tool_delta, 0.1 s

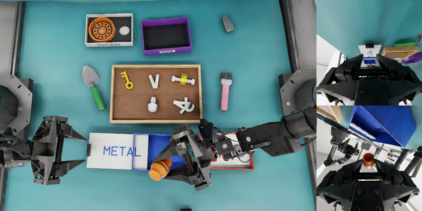R 6 558 -39, -91 30 -29, 39 39 -83, 41. L -206 587 1, 50 87 -3, 4 1 100, 47. Camera 673, 0 98 20, 100 0 0

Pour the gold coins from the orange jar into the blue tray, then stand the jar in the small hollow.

R491492500501498502459 L500500500500500500501
